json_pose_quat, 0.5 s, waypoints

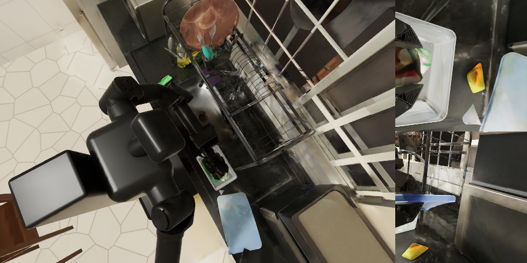R 156 -577 251, 78 59 -22, -5 -29 -96, 11. L 262 -223 76, 11 -61 -78, -99 -17 0, 56. Camera 118 -183 1310, 12 21 -97, 87 -49 0
{"right": {"position": [0.156, -0.577, 0.251], "rotation": [0.529, -0.730, 0.277, -0.332], "gripper": 0.011}, "left": {"position": [0.262, -0.223, 0.076], "rotation": [0.212, 0.721, -0.609, 0.254], "gripper": 0.056}}

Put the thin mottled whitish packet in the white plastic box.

{"right": {"position": [0.156, -0.576, 0.251], "gripper": 0.000}, "left": {"position": [0.259, -0.223, 0.051], "gripper": 0.072}}
